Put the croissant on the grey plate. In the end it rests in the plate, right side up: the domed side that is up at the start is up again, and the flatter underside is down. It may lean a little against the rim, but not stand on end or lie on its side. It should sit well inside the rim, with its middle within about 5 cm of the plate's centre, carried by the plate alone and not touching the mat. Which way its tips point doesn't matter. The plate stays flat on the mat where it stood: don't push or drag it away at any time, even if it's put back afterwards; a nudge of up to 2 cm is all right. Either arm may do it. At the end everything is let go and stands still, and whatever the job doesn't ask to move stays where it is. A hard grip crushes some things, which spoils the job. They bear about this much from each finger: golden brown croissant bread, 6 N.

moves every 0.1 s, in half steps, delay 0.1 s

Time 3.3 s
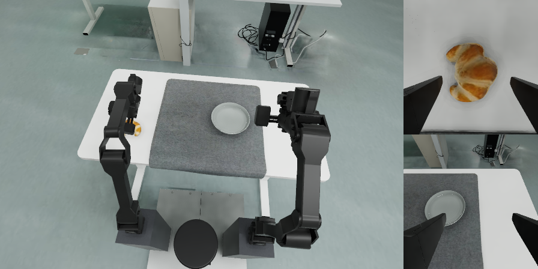C559 R569644361509564576600498491085 L418702387467594510503490599086

L496512502
L494516502
L496516502
L496514500
L496514500
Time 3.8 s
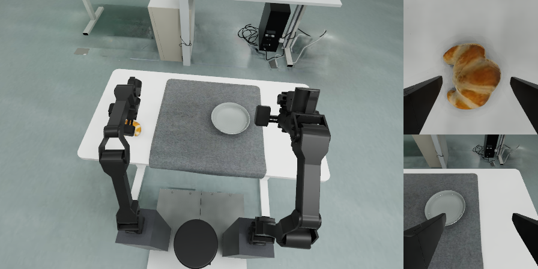C559 R569644361509564576600498491085 L417705387467594510502490599086

L496512502
L498508500
L496508500
L498510502
L496510502
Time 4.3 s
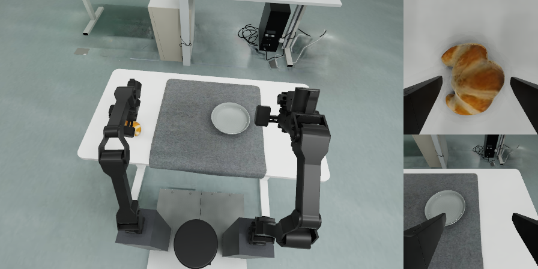C559 R569644361509564576600498491085 L416707388467594510503490599086

L496508500
L496508500
L500504500
L500506500
L498506500
